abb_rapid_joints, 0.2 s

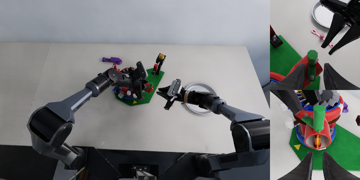R joints 5 97 -39 -82 -46 43, 315 -83 148, 36 79 -50, 91 -41 1, 14. L joints -31 100 -66 -55 36 77, 325 -12 197, 24 -68 -69, -94 -34 1, 26. Camera -17 24 871, 42 2 -91, 5 -100 0
T_ROB_R: MoveAbsJ [5.3,96.7,-38.5,-82.0,-46.1,42.6], vmax, fine, tool0;
T_ROB_R: g_MoveTo 13.9;
T_ROB_L: MoveAbsJ [-30.9,99.6,-66.2,-54.8,36.0,77.5], vmax, fine, tool0;
T_ROB_L: g_MoveTo 25.6;

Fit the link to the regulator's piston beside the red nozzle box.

T_ROB_R: MoveAbsJ [4.5,95.8,-37.7,-82.5,-46.3,42.7], vmax, fine, tool0;
T_ROB_R: g_MoveTo 14.2;
T_ROB_L: MoveAbsJ [-30.5,98.4,-66.4,-52.9,36.4,76.4], vmax, fine, tool0;
T_ROB_L: g_MoveTo 25.8;
